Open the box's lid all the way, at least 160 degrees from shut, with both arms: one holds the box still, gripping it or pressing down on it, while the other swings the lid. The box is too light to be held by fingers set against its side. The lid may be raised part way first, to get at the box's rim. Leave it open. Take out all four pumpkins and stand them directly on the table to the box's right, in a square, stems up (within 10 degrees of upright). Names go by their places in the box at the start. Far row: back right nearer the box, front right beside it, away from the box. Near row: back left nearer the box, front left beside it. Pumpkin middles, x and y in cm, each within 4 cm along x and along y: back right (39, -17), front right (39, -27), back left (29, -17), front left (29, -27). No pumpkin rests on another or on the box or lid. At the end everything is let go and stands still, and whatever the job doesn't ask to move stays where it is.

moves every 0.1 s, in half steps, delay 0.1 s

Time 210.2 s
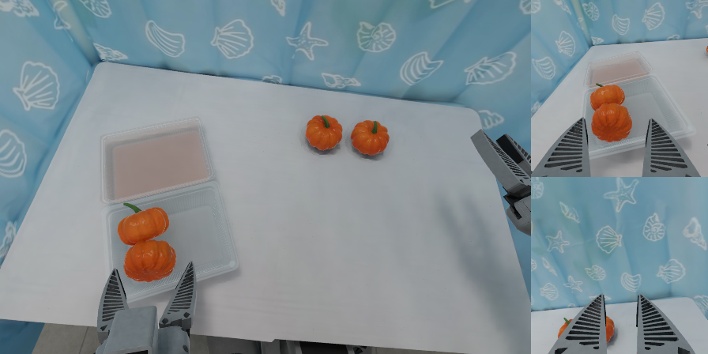C565 R605588311488518598597525507054e607573143 L463618261478565573597519512103e440540128

L491508493e494494503
L493506493500498502500
L495508491
L493506495498498504500
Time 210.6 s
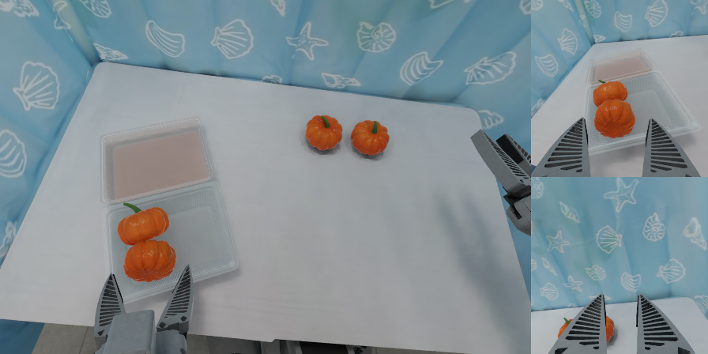C565 R605588311488518598597525507054e607573143 L461619260477565572597521513103e440540128

L497506496
hold
hold
hold
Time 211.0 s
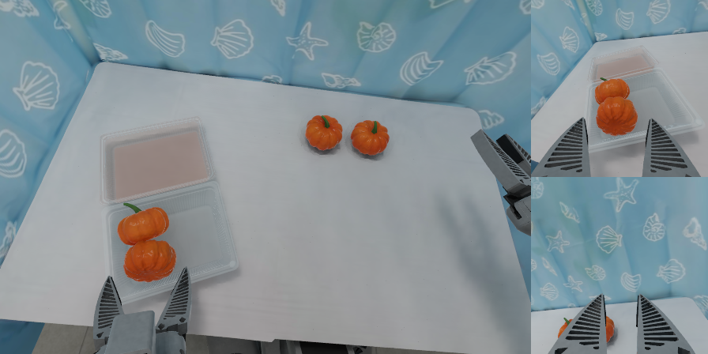C565 R605588311488518598597525507054e607573143 L460620259475566571597522514103e440541129

hold
L496516520
L489532537
L487530539
L490520531
L491518523
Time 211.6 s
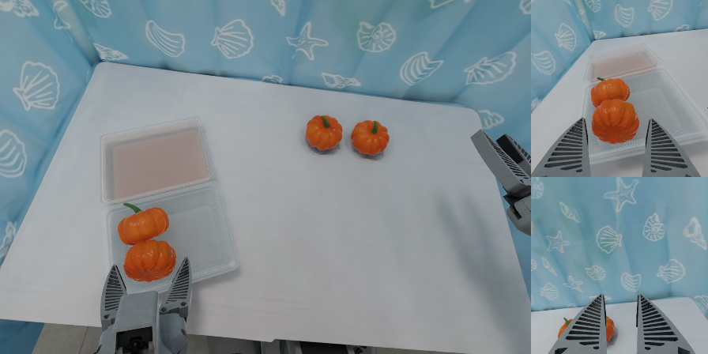C565 R605588311488518598597525507054e607573143 L459625265475565571597522513103e438548133

L492518519
L497512510500500498495e506514501
L501504504500502498495e509506495
L498502500500500500494
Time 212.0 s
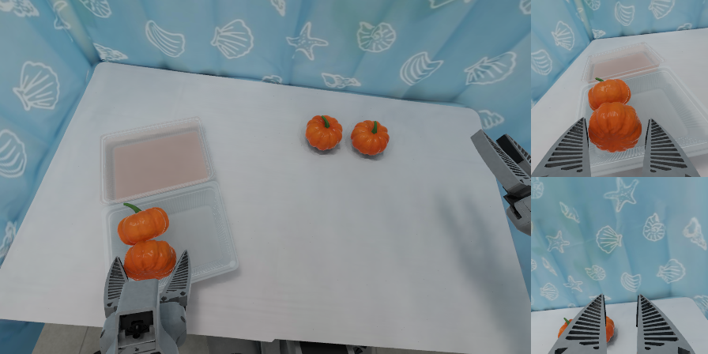C565 R605588311488518598597525507054e607573143 L458628268476565572597522513100e438551135

L498502498500500500494
L500502500500500500494
L500502500500500500494
L500502498500500500494
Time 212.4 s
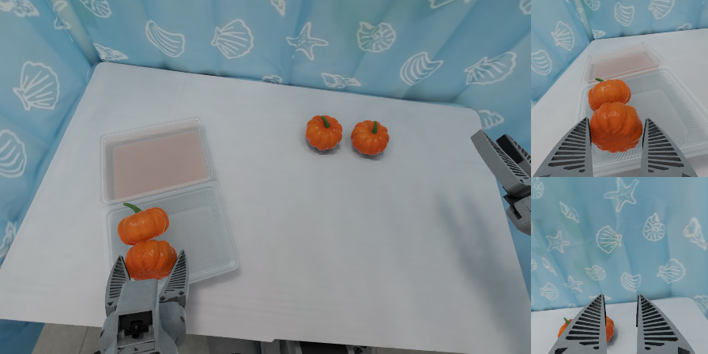C565 R605588311488518598597525507054e607573143 L458628268476565572597522513091e439551135

L498500500500500500494
L500500498500500500494
L502502498500500500494
L502502498500500500494
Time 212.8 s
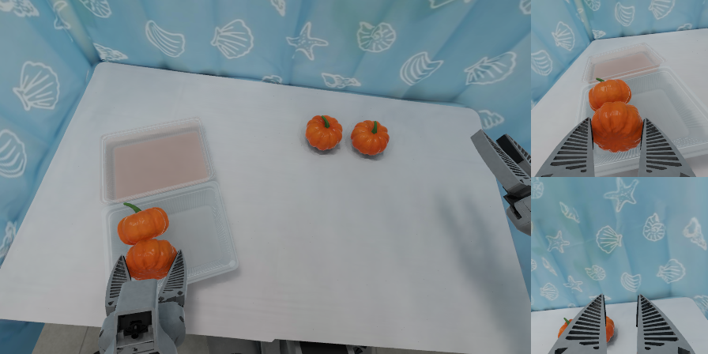C565 R605588311488518598597525507054e607573143 L458628268476565572597522513085e439551135

L498500500500500500495
L498500500500500500495
L500500500500500500507
hold
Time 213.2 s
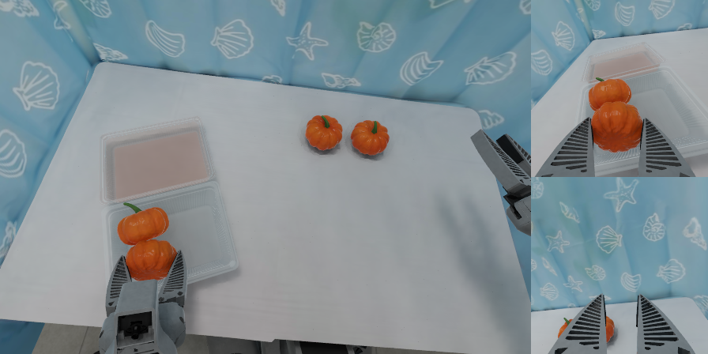C565 R605588311488518598597525507054e607573143 L458628268475565572597522513084e439551135

L510492503
L515486506
L527476511
L535472512
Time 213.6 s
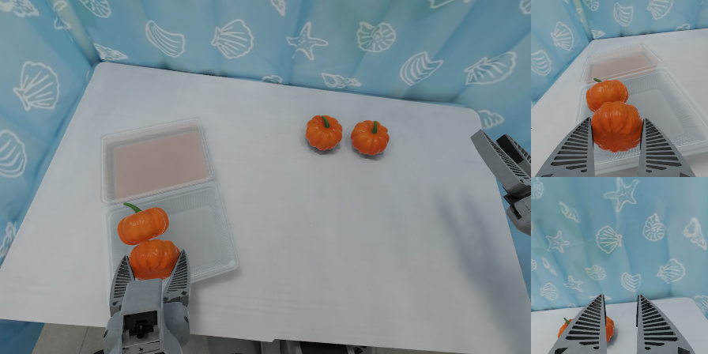C565 R605588311488518598597525507054e607573143 L460627268476566571597522513084e440554136

L536468517e536564515
L536466519e548576516
L530456520512500501500
L528450522522504503500
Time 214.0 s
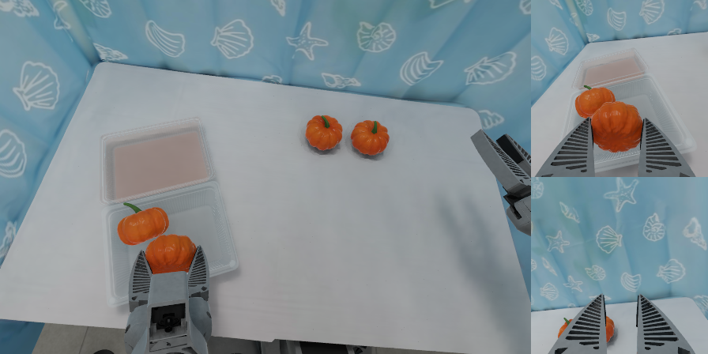C565 R605588311488518598597525507054e607573143 L468621270476565572597522513084e444562138

L531454510528506503500
L534458502530508504500e481440473
L523482497516506502500e497466477
L509504491
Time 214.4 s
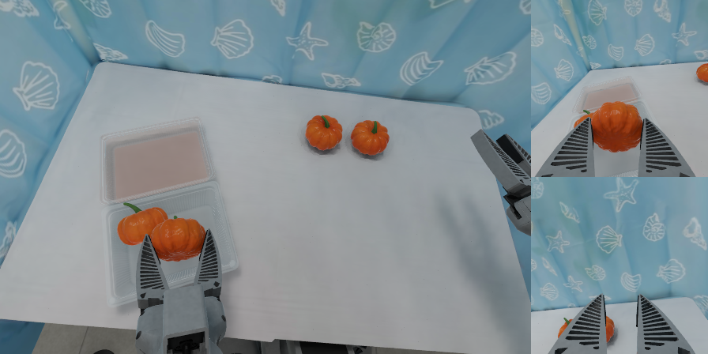C565 R605588311488518598597525507054e607573143 L473611273477549584597522514084e441555136

hold
hold
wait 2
L527500511500510498509
L556500523500520496500
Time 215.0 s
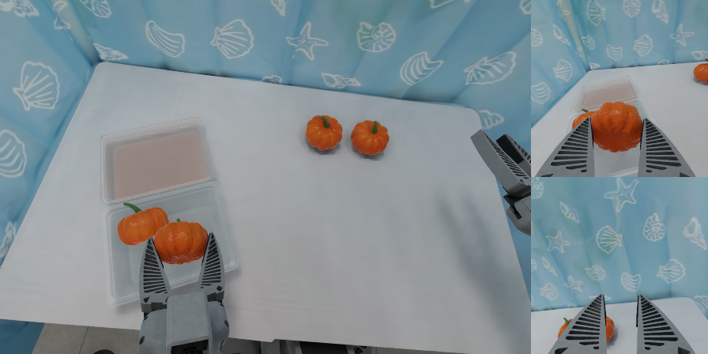C565 R605588311488518598597525507054e607573143 L475612273478549585597521513084e441554135

L567498528503524494500
L567498528503522494500e487514525
L567498530503522494500e488518529
L567498530503522494500
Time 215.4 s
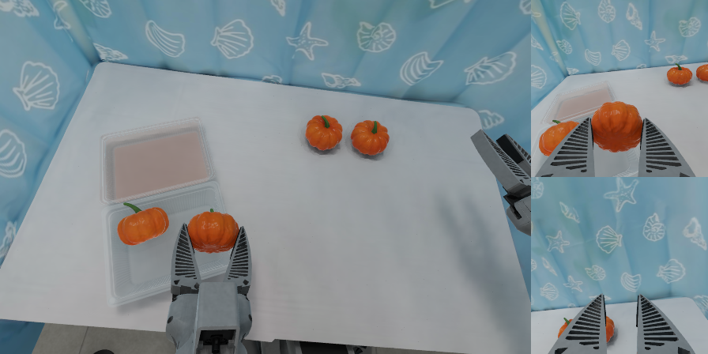C565 R605588311488518598597525507054e607573143 L488612277494548587598517498084e438556140

L569498531503524494500
L567498530503524494500
L567498530503524494500
L567500530503522494500
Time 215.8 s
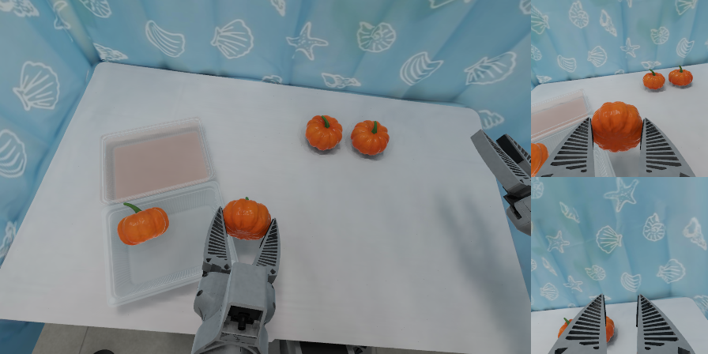C565 R605588311488518598597525507054e607573143 L502612283510547588597513481084e435559147

L567500530502522496500
L565498532504522497500
L564498534505522495500
L564498534505524495500
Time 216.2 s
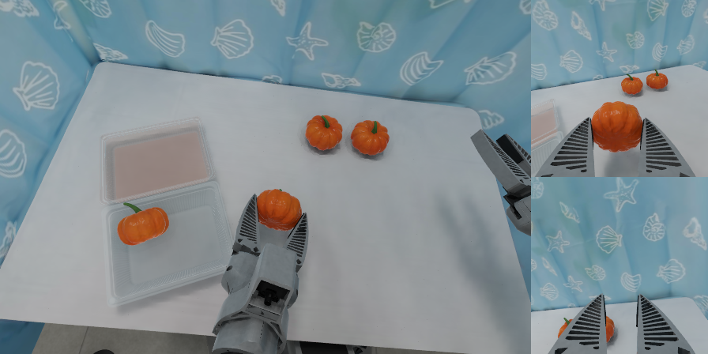C565 R605588311488518598597525507054e607573143 L516613287526545585594510466084e433563156

L564496534505524495500
L564498534505522495500
L564496536505522495500
L562494538505522495500
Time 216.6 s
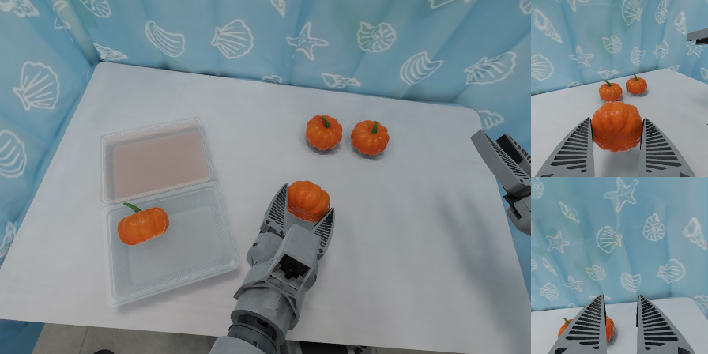C565 R605588311488518598597525507054e607573143 L530615292542543580587506451084e432568167

L562494538505522495500
L564494538505522495500e515532556
L564492540505520495500e517532557
L562494538505520495500
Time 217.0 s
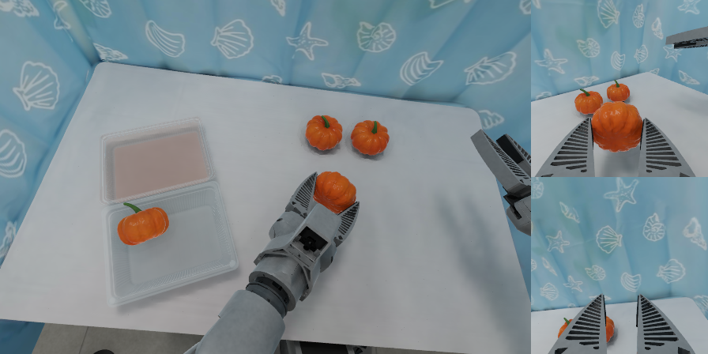C565 R605588311488518598597525507054e607573143 L544616297557540572578504437084e433573178

L562494540505522495500
L562492540505522495500
L561492542507520495500
L561492542507520493500
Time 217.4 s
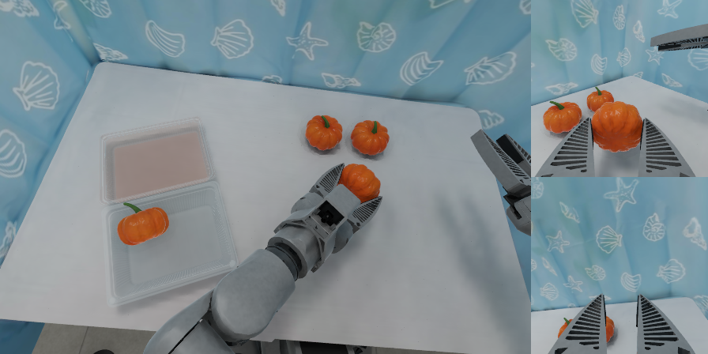C565 R605588311488518598597525507054e607573143 L558618302569537563567501426084e437577191

L564492540505522493500
L564492540505522495500
L563490542505522495500
L564490540505522495500
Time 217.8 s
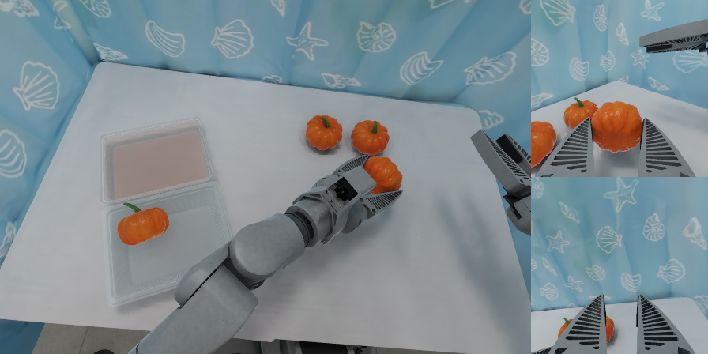C565 R605588311488518598597525507054e607573143 L571619307580533551554500416084e442581204

L556500537505518495500e543510562
L550510534505516495500e544510552
L538532523503512494500
L524546519502506496500
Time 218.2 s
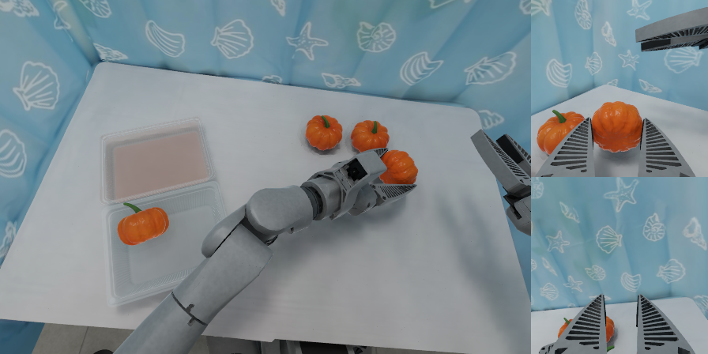C565 R605588311488518598597525507054e607573143 L582623312587529540542500409084e450582215

L503536506
L488516499
L475516493
L471520488
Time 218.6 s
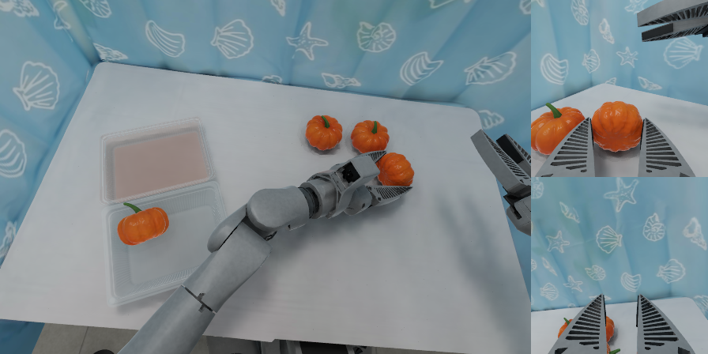C565 R605588311488518598597525507054e607573143 L583628313588527539540501409084e453583217

L471524488
L471524486
L481520490
L485518492
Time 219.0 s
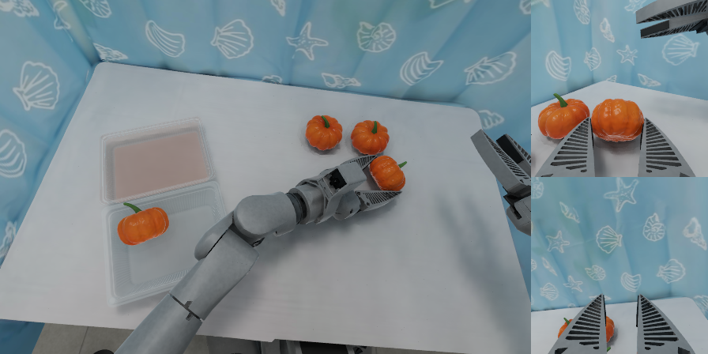C565 R605588311488518598597525507054e607573143 L578630311588527539541501409084e450583214

L485516492
L485512494
L489510495
L492506497
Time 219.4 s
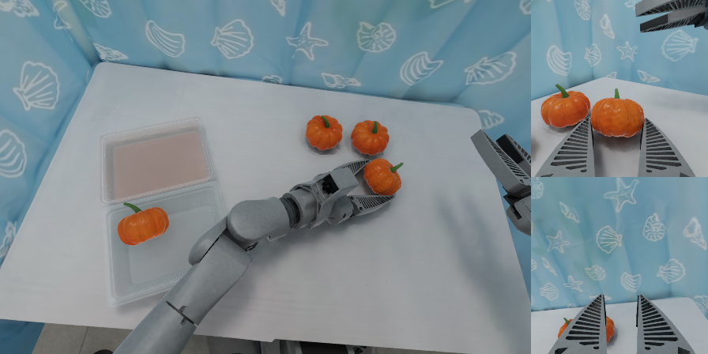C565 R605588311488518598597525507054e607573143 L575633310588528539541501409084e449583213

L492504497
L490504497
L490506497
L492504497
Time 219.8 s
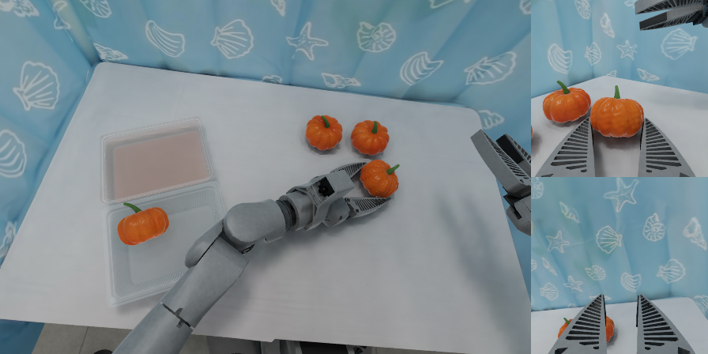C565 R605588311488518598597525507054e607573143 L574635309588528539541501409084e448582212

L496502500500500500524
L498500500500500500524
L498498500500500500514
hold
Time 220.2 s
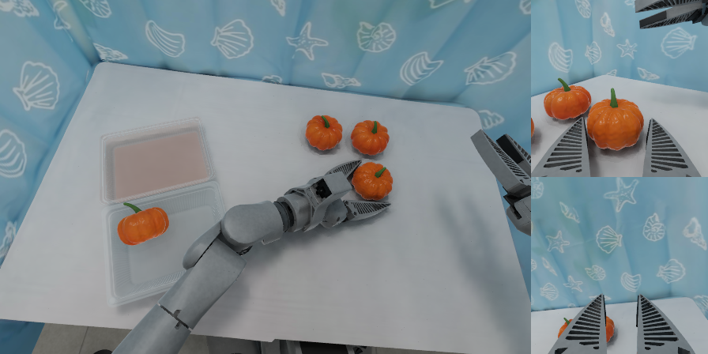C565 R605588311488518598597525507054e607573143 L573635309588528539541501409105e448582212

hold
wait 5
L490456497
L481412492
L463422489500494500500
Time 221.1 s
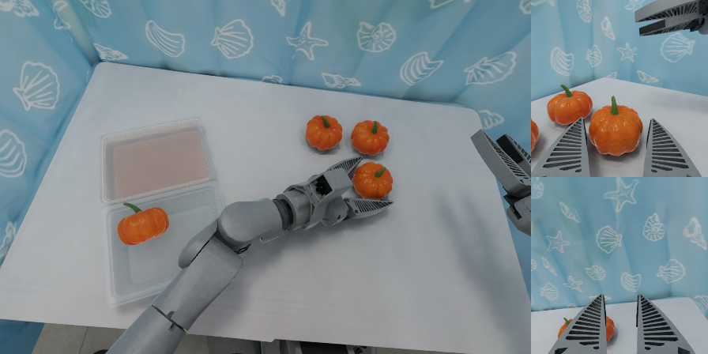C565 R605588311488518598597525507054e607573143 L571629309588527539541500409106e445581210

L451452486498486502500
L442480483494480503500
L436492482494478503500
L434500482492476503500
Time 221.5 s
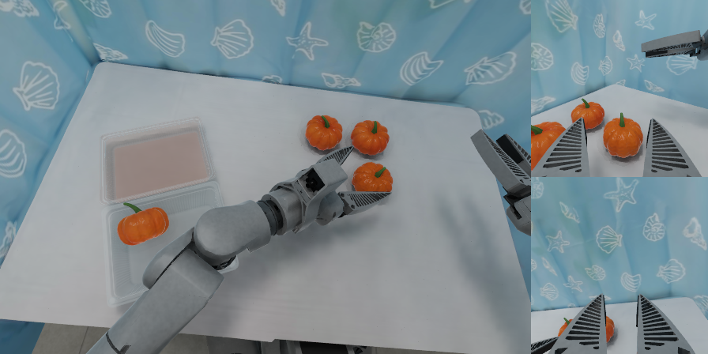C565 R605588311488518598597525507054e607573143 L561617308583528548551499414106e437576201

L434500480492474503500e481488425
L434500480494476503500e485488424
L438502476492476501500
L436502478492476501500
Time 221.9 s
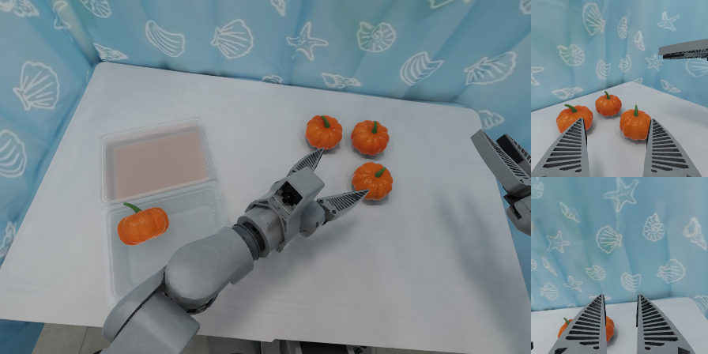C565 R605588311488518598597525507054e607573143 L546615306572532562566497425106e432573187

L436502478492476503500
L436502480492476503493
L438502480492476501493
L436504480492474501481
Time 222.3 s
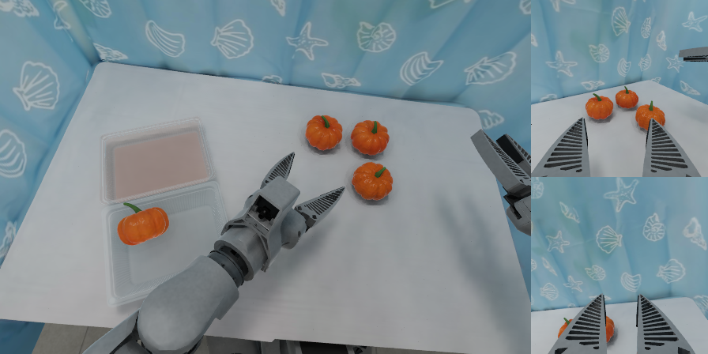C565 R605588311488518598597525507054e607573143 L532613304560535572578495438102e430568176

L436504482492474503486
L436504482492474501480
L435502484494474501487e519498440
L436504482494474501480e523500442
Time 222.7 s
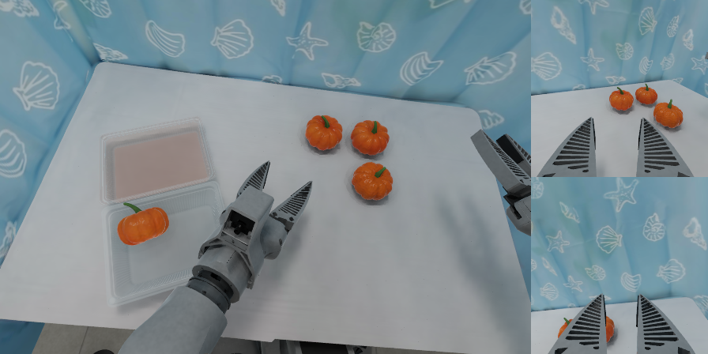C565 R605588311488518598597525507054e607573143 L518612302545540580588494454074e430565165

L431502486494474501487
L431500486494474501480
L433500486494474501487
L433500486492474501480
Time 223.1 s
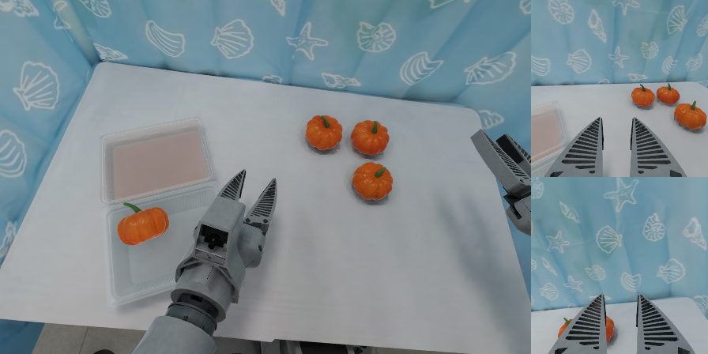C565 R605588311488518598597525507054e607573143 L504612300529543586595495471045e434565155

L431500486492474501487
L431498487494474501480
L431500487496474501487
L431500489496474501489
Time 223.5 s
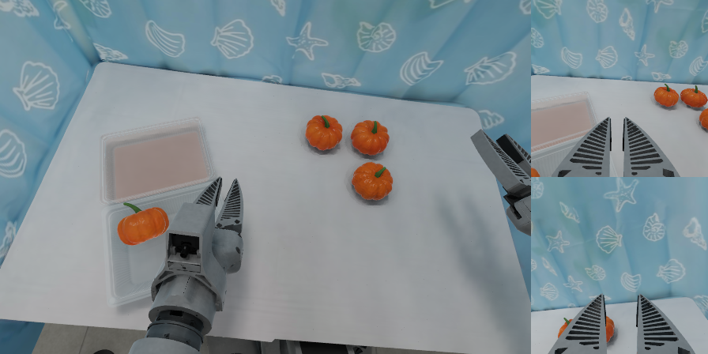C565 R605588311488518598597525507054e607573143 L490611298512547587599495489017e439566149

L431502489494474501500e537524480
L429500489494474501500e538528487
L429496491496472501500
L428498493496472501500
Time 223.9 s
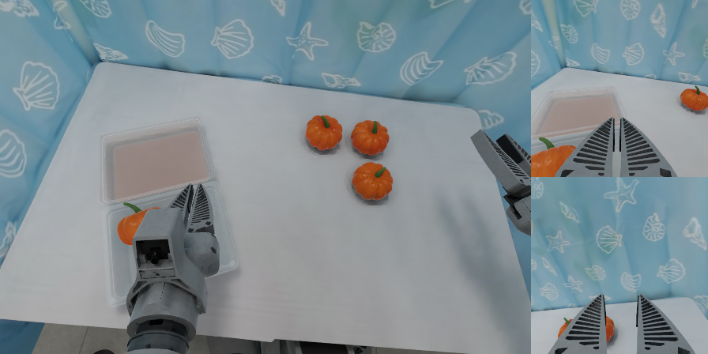C565 R605588311488518598597525507054e607573143 L476612295495551586600496507009e445570145

L430498493496474501500
L458496499498484502500
L464496500500486502500
L458498497498484502500
